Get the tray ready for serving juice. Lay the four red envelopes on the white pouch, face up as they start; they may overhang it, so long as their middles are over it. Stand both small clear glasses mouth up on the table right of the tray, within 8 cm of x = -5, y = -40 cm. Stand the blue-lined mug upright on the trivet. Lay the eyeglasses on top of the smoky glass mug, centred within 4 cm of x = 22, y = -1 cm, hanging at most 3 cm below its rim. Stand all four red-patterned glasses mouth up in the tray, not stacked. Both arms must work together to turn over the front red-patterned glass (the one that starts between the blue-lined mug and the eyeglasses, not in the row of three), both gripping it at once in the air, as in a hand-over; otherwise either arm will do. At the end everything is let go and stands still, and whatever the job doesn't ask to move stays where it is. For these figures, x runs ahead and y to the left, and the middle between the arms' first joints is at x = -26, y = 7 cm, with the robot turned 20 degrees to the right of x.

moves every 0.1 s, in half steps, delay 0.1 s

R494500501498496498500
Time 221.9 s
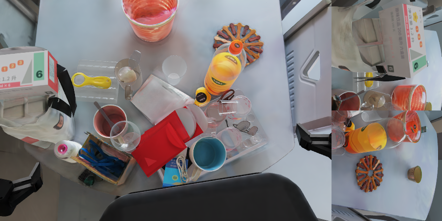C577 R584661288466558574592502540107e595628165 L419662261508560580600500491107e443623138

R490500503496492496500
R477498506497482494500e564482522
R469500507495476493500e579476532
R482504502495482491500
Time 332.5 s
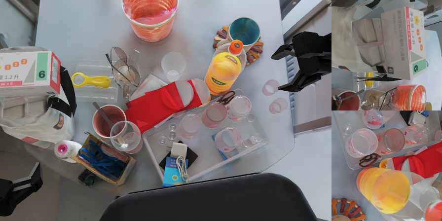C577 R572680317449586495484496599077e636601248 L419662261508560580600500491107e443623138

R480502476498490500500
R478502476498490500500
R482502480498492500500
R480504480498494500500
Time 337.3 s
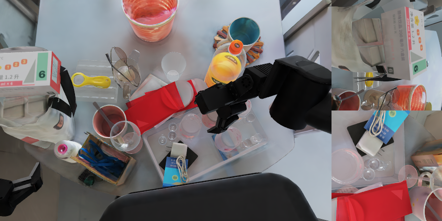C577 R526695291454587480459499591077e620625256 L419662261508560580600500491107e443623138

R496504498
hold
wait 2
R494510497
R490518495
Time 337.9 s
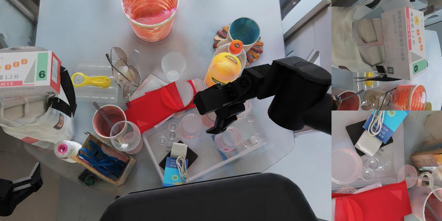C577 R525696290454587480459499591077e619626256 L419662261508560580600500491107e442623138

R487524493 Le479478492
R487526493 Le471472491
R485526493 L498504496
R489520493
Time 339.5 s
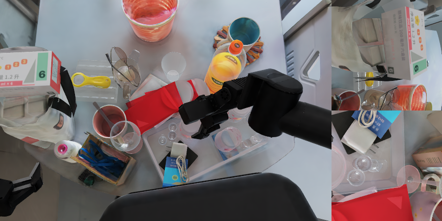C577 R518708287454586479459500591061e612633256 L419662261508560580600500491107e434615136

L508498501502500496500
L518496500503502492500
R500492500 L528498497503502488500
R500484500 L530496497505502486500e501480490
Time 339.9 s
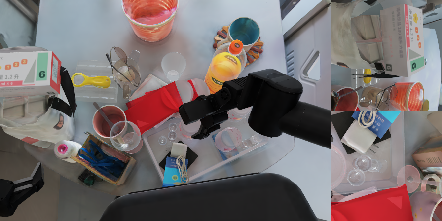C577 R518708287454587479459500591061e612633256 L421662261510558581599497490107e434614136

R500476502 L534496497507504485500e497474490
R498476504 L527502494503504488500
R498472504 L524502496501502490500
R498468502 L522498498503502492500
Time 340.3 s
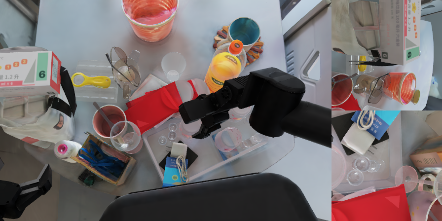C577 R518705287455587479459501591061e613632257 L427661261516554582599489488107e435611134

R500464504 L524496498505502490500e492482495
R500464504 L522496498503502490500e488478495
R498464504 L520502496501502490500
R498464504 L520498498503502492500
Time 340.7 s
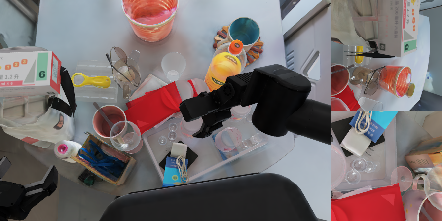C577 R518699287455587479459501591061e614631257 L431660261521551584598483486107e434609133

R498470504 L518500498503502492500
R500470504e502500496 L518500498503502492500e490484497
R500468502e502500496 L520498498503500490500e488482497
R498466500498502502490 L522500496503502490500
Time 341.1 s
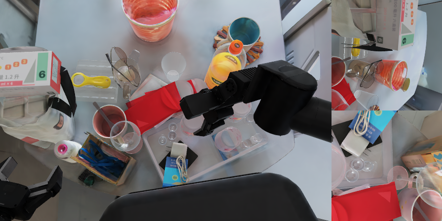C577 R518694287455587479459501591061e615630258 L434659261524547585596479484107e434608133

R498466500 L522500496503502490500
R498466502500502504490 L522500498503502490500
R498464504 L522498498503502490500
R500476502 L514498499503500494500e490488499
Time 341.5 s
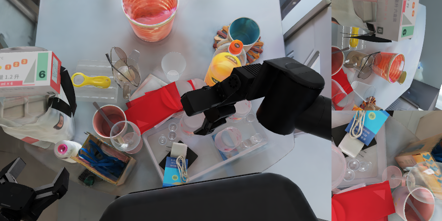C577 R518688287453586478460501592061e615629258 L438659260529544585595473482107e434606133

R500478500495502506490 L518496498503500492500e490486499
R500476500489504507490 L529498495503504488500
R502476502489506509490 L532498497505504484500
R502476500491506509490 L530498497505502484500
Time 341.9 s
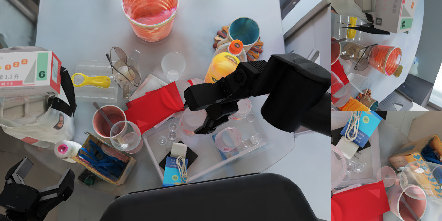C577 R517683287450583475461504592061e617628257 L443658260532539586593468480107e433605132

R502484502495504506490 L520498498503500490500
R500486500493504507490 L520496500503500492500e494496501
R498484498489506511490 L526494500505502488500e492496501
R502486500487508511490 L532496497505504486500
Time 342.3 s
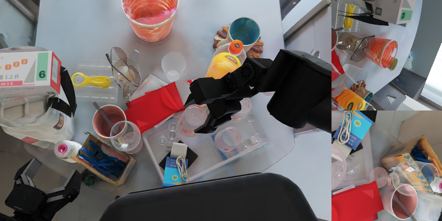C577 R517680286444578472464508593061e618628256 L447657260536534587590462478107e434605132

R502486500487508511490 L532496497505504486500
R502492502491506507490 L520498498503502490500
R504492502491506507490 L520498500503500490500
R502486498489506511490 L526494500505502488500
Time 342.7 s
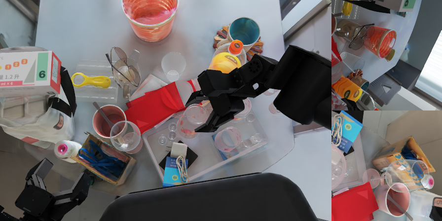C577 R517678286438572469468513594061e619628253 L452656259540528587586456475107e435606132

R502486500489508511490 L530492499505502486500e500506502
R502486500487508511490 L530494499505502486500
R502490500491506507490 L522498498503502490500
R502490502491506507490 L520498500505502490500
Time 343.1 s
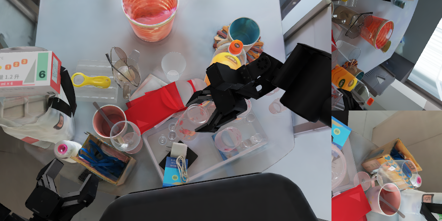C577 R517676285431564466471519594061e620629251 L458655259544522587582450472107e435607132

R500486500489506511490 L526494500507502489500
R502486500487508513490 L530494501505502486500
R502486498487508513490 L530494501505502484500e498510504
R502490500491506507490 L520496502505502490500e494506503
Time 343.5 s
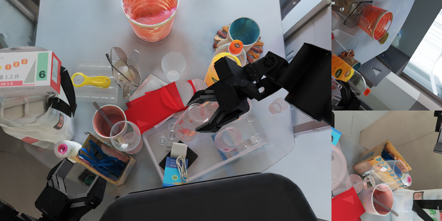C577 R517673285425556464474525593061e621629249 L463654259546515587577445468107e437609133

R502490500491506507490 L522500502503502490500
R502486500489506509490 L526496502505502488500
R502486500487508511490 L532496505505502486500
R502484500487508513490e498514478 L532498505505502486500
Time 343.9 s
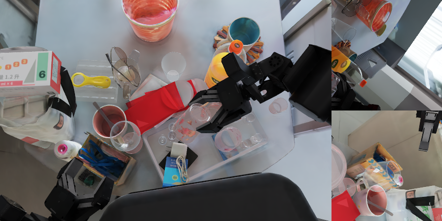C577 R518671284421549464477530592061e622630246 L467654259549509587572440465107e437611134

R502490500493506507490e498512482 L520498504505502490500
R500490498491506509490 L520498506505502490494
R498484498489506511490 L525498508505502488494
R500484498487506511490 L529498509505502486495e499526514
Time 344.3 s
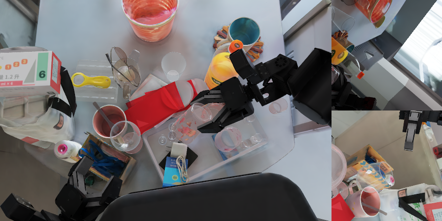C577 R518669284416541464479535591061e622632243 L472654260551503586567436462104e439615135

R500484498487508513490 L529498509507502487500e499526514
R500488500491506509490 L524500506505502490500
R500490500491506509490 L524500506505502488500
R500484500489506511490 L525498508505502486500
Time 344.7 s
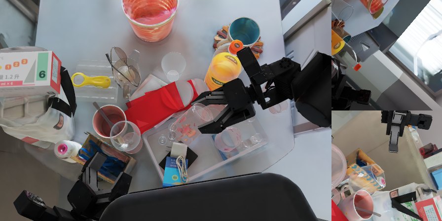C577 R518667284412532465480541589061e622633240 L477654261552495585561433459101e439620137

R500486500487508511490 L529500509505502486500
R500484500489508511490 L529498509507502487500
R500488500491506509490 L521498508505502490500e493520513
R502488500491504509490 L521498508505502490494e489520515
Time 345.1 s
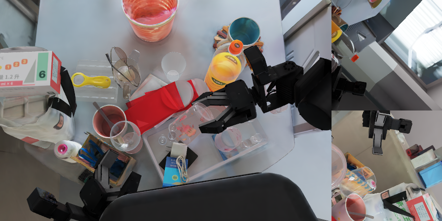C577 R518664283408523467481547586061e622634238 L482654262553488584555429455101e442624139

R500486500489506511490 L528500507505504488494
R500484498487508513490 L531500507505504486495
R500484498487508513490 L529498509505502486500
R502490500491506509490 L521498508505500490500
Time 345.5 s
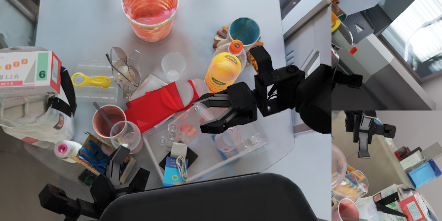C577 R518662283406514470481553583061e622635235 L488654263554481582548427452096e442628142

R502490502491506509490 L521498508505500488500e494520518
R500486500489506511490 L525498508505502486500e492524521
R500484500489508511490 L533500507505506488500
R502484500489508511490 L531498509507504487500
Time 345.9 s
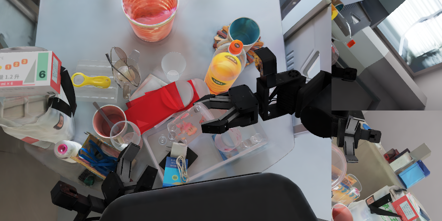C577 R518660283404505473481558579061e621636233 L492654265553474581542425449095e443633145

R502486500491506509490 L521498508505502490500
R500486500489506511490 L521500508503500490493e498518520
R500484500487508513490 L526498506505502488493e496522524
R502484498487508513490 L534500505505504486495
